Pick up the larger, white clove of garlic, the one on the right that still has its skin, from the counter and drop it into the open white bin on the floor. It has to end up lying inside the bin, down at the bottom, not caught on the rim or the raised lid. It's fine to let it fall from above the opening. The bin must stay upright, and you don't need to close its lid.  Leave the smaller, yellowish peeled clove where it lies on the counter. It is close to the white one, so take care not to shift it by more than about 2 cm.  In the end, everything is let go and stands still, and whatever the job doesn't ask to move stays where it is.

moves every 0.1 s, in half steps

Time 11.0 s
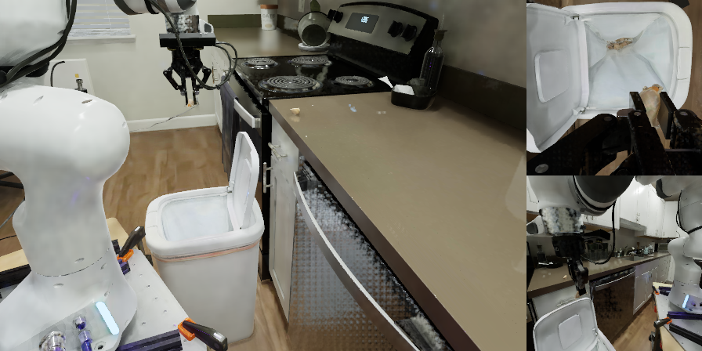C530 R448581487503599489402500479018e433471382

R501498502498500501540
R501480493498500501540
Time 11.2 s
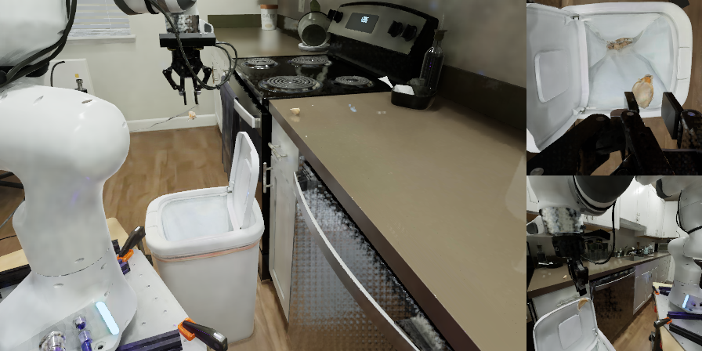C530 R448581487503599489402500479026e433471382

R498460485498500501540
R497436474498500501540
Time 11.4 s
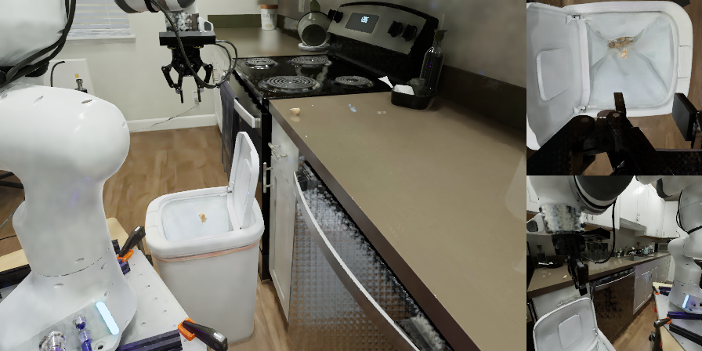C530 R448578487503599489402501479048e433470381

R495418462498500501540
R491418459497500502535
